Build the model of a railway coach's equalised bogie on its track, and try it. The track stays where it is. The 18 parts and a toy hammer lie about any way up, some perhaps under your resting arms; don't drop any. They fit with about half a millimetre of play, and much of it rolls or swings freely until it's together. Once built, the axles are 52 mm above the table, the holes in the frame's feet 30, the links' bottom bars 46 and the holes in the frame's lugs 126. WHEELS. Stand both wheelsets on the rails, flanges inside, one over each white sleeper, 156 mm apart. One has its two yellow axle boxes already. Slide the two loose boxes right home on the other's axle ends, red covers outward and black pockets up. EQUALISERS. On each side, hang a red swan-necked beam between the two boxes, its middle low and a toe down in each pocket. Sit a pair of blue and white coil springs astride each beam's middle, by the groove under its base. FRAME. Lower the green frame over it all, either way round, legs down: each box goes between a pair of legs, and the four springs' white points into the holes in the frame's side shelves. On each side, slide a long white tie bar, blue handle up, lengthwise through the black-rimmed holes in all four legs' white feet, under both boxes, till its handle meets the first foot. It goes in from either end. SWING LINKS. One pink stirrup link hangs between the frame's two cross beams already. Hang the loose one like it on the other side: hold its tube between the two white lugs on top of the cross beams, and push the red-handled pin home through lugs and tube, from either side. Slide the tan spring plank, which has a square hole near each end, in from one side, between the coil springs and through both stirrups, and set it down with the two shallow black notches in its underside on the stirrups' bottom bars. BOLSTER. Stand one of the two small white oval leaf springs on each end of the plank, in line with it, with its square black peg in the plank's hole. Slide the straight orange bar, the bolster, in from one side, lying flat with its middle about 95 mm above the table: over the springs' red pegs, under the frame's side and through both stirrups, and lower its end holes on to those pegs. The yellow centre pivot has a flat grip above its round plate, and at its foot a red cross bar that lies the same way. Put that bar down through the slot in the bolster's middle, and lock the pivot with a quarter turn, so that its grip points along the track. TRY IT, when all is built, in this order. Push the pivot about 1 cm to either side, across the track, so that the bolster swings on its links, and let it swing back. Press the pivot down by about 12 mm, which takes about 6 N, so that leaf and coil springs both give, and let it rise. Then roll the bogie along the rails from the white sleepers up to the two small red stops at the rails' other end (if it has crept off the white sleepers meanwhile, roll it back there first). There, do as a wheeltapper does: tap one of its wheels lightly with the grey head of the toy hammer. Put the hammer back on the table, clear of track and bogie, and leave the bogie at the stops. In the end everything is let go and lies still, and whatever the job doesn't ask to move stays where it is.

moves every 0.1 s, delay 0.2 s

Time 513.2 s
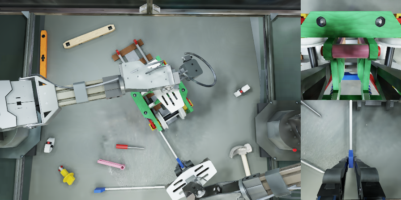C583 R533701223488597522585499552009 L514688278500600501448500585053

R495491504
R496492503
R496493504
R495494504
R495494505
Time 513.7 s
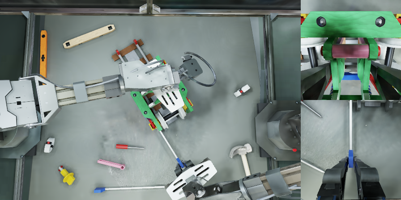C583 R533700223489597522585498552009 L514688279500600500448500585053

R495494505
R495494505
R494494506
R494494507
R500500500500500500491
R500500500
L501499497
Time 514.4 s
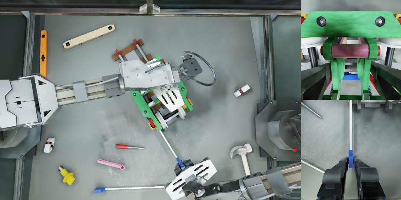C583 R533700224489597521585499552009 L514688279500600501448499585053

L501500497
R500501499500500501508 L501500498
R501502498 L500501498
R501503498 L501499498
R503505498 L500500498
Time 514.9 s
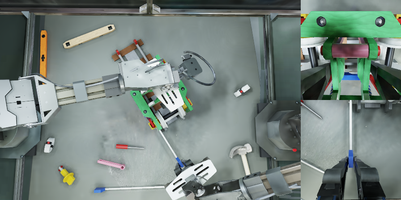C583 R533700223488597521585499552009 L514688279500600501448499585053

R504506498501499501500
R504506498 L501500498
R505506498
R505505498
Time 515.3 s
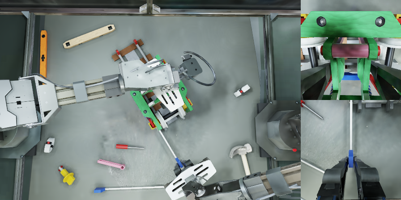C583 R532700223486597521586501552009 L514688279500600501448499585053

R506505497
R506505497 L498500503
R506505497 L498500503
R505504497 L498500503
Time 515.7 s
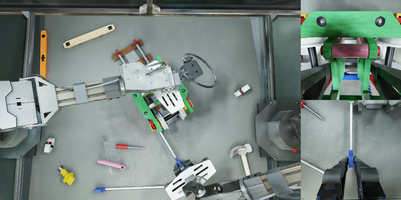C583 R532700224486597522585501552009 L515688278500600501448499586053

R505504497 L498500503
R503502498 L499500502
R502502499 L499500502
R501502500 L499500502
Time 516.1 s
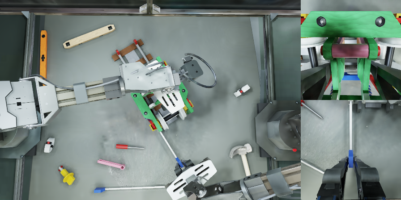C583 R533701223486597522585500553009 L515688278500600501448500586053

L499500502
L499500502
hold
R500500501
R498500502
R498500502 L499500502
R499500502
R499500502
R499500501
R498500502
R498500502
R497500503500501500500
R496499505
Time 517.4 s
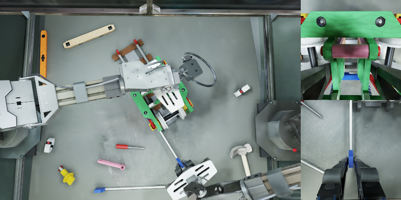C583 R533701223487597522585500553009 L514688279500600500448500585053

R495499504
R495499504 L501499498
R494499505 L501500498
R493499506499501500500
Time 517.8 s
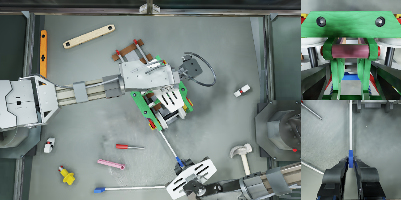C583 R533701224487597522585500552009 L514688279500600501448500585053

R494499505
R494499506 L501499498
R494499506
R494499506
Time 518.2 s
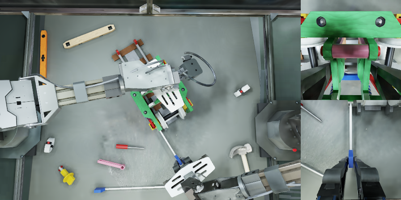C583 R531701226488597521585499552009 L514688279500600501448500585053

R494499506
R494499505
R494500507
R493499507
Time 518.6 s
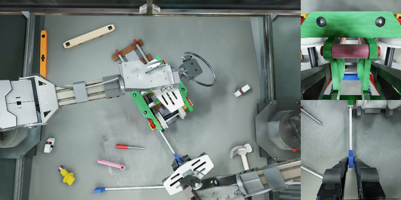C583 R531701227488597521585499552009 L514688279500600501448500585053

R494499506
R494499506
R494499506
R494499507
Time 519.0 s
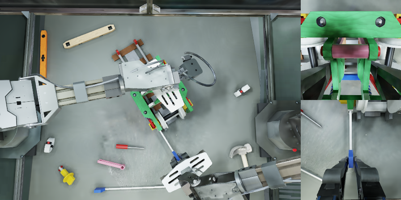C583 R529701229488597521585499552009 L514688279500600501448500585053

R495499506
R494499506
R494500506
R493499506
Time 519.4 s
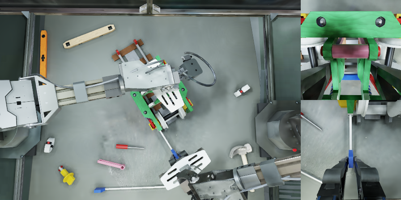C583 R529701230488597521585499552009 L514688279500600501448500585053

R494499507
R494498506
R494499507
R494499507
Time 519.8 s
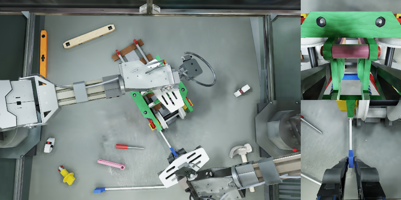C583 R528701232488597521585499552009 L514688279500600501448500585053

R494499506
R494499506
R493499506
R494499508
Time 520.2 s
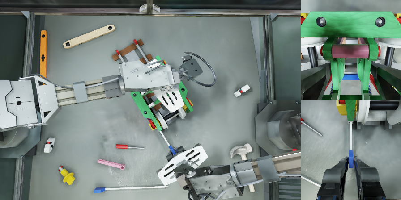C583 R526701234488597521585499552009 L514688278500600501448500585053

R494499507
R494499507
R494499507
R494499508
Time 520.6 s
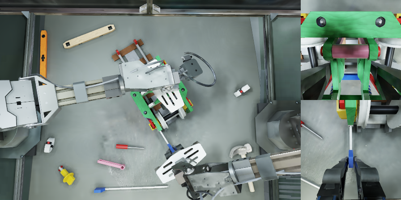C583 R526701235488597521585499552009 L514688279500600501448500585053

R494499507
R494499507
R494499508
R494499508
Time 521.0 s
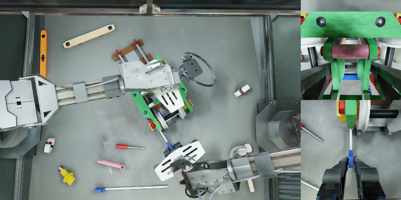C583 R525701237488597521585499552009 L514688279500600501448500585053

R494499507
R494499507
R494499508
R493499508
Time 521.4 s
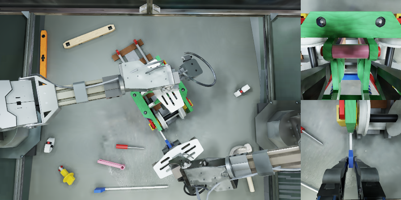C583 R524701238488597521585499552009 L514688278500600501448500585053

R494499508
R494499507
R494499507
R494499507
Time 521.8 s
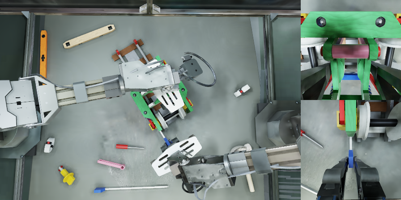C583 R523701240488597521585499552009 L514688278500600501448500585053

R494498506
R494499507
R494499508
R494499508
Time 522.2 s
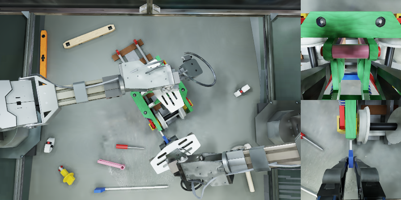C583 R522701241488597521585499552009 L514688278500600500448500585053

R495499507
R494498507
R494498508
R494499508
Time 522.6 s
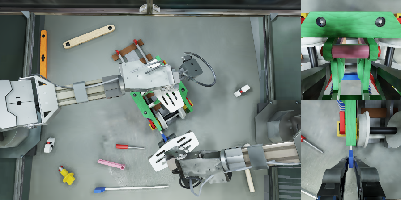C583 R520701243488597521585499552009 L514688278500600500448500585053

R494499507
R496499505
R496499504
R497499503
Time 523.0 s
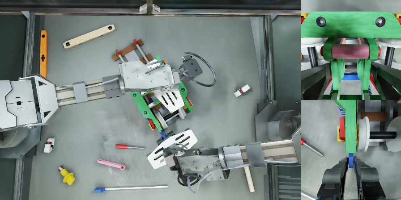C583 R520701245488597521585499552009 L514688278500600501448500585053

R497499502
R497498502
R498499503
R498499502
R498499501
hold
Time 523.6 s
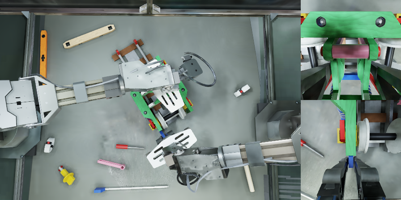C583 R519701245488597521586500552009 L514688278500600501448500585053

hold
hold
hold
R499499500
R499500501
R498499502
R498499503
R499500502
R498500502
R499500502
R499499502
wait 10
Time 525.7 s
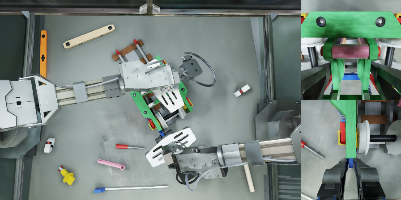C583 R519701246488597521586500552009 L514688279500600501448499585053

hold
hold
R500500500
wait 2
R500500500500500500520
R500500500500500500520
R501501498500500499512
R502501494
R502501495
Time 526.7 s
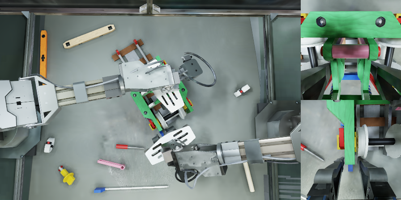C583 R518701247487597521586500551028 L514688278500600500448500585053

R502501496
R501501496
R501501497
hold
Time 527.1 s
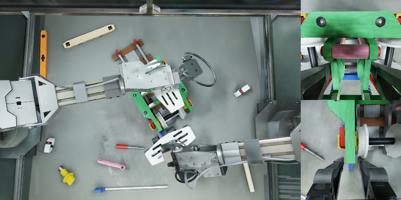C583 R518700247488597522586500551028 L514688278500600500448500585053

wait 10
R499493497500499501500
R498486495499499502500
R498477494499500502500
R498469494499502503500
R496473493498506502500
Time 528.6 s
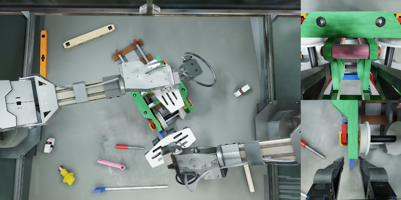C583 R518697245488597521586500552028 L514688278500600500448500585053

R493479491496510502500
R489485489494514503500
R486489487494516504500
R485495485493518504500
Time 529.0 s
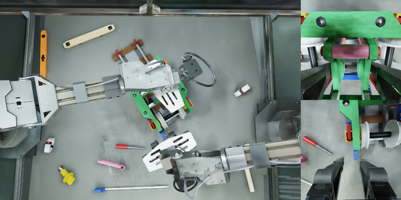C583 R516691242488598518590504543028 L514688278500600500448500585053

R484496484493518504500
R483497484492518504500
R483497485492518504500
R482498485492519504500
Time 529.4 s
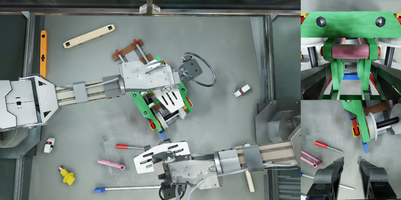C583 R510689236486598512598512518028 L514688278500600500448500585053

R482498484492519505500
R482498485492519505500
R481498484492518505500
R481499484492519505500
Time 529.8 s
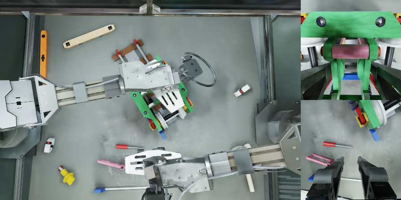C583 R504689231483598506598517494028 L514688278500600500448500585053

R481499483492519505500
R481498483492518505500
R481498484492518505500
R481498484492519505500
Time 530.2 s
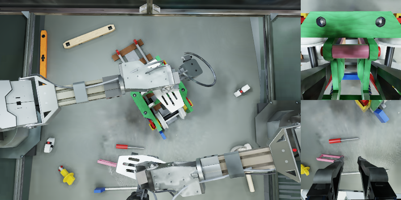C583 R498690226479598502593520470028 L514688278500600500448500585053

R481499485492519505500
R481499484492519506500
R480498484492518506500
R480498483492518506500
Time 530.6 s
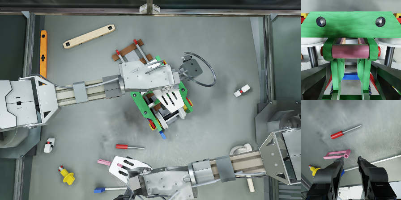C583 R493691221475597499584521450028 L514688278500600500448500585053

R480498484492519506500
R480499485492519506500
R480499485493518506500
R479498485493518506500
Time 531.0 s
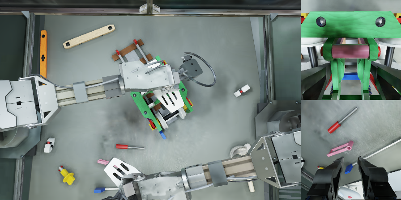C583 R487692215469595496568519430028 L514688278500600500448500585053

R480499484493518506500
R479498485492518507500
R479498484492518507500
R479498485493518507500
